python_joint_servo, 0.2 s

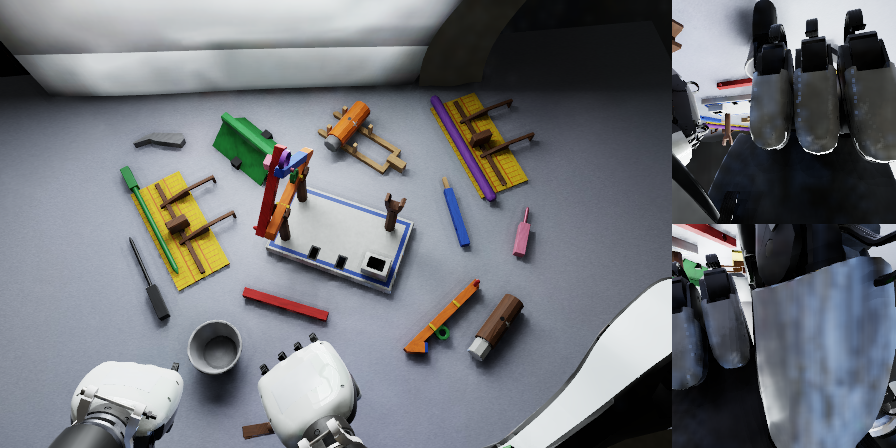R joints -39 -106 34 -100 -88 32, 218 72 40, -9 25 -97, -96 -27 2, 13, tips 24 92 78, 27 57 84, 23 74 8, 40 72 -2, 58 70 -13. L joints 59 -24 14 88 33 -54, 177 233 89, -39 -38 -84, 89 8 -45, 88, tips 31 -130 70, 34 -18 82, 15 -76 6, 30 -74 -6, 46 -72 -18. Camera 166 40 744, 40 -2 -92, -6 -100 0
right.servo_j([-0.675, -1.856, 0.602, -1.743, -1.543, 0.562])
right.gripper.move(0.013)
right.move_thumb(0.024, 0.092, 0.078)
right.move_index(0.027, 0.057, 0.084)
right.move_middle(0.023, 0.074, 0.008)
right.move_ring(0.040, 0.072, -0.002)
right.move_little(0.058, 0.070, -0.013)
left.servo_j([1.022, -0.427, 0.245, 1.539, 0.571, -0.942])
left.gripper.move(0.088)
left.move_thumb(0.031, -0.130, 0.070)
left.move_index(0.034, -0.018, 0.082)
left.move_middle(0.015, -0.076, 0.006)
left.move_ring(0.030, -0.074, -0.006)
left.move_little(0.046, -0.072, -0.018)

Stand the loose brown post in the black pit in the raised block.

right.servo_j([-0.638, -1.685, 0.531, -1.706, -1.439, 0.613])
right.gripper.move(0.000)
right.move_index(0.027, 0.056, 0.084)
left.servo_j([0.935, -0.446, 0.229, 1.514, 0.610, -0.944])
left.gripper.move(0.044)
left.move_thumb(0.034, -0.114, 0.071)
left.move_index(0.036, -0.033, 0.080)
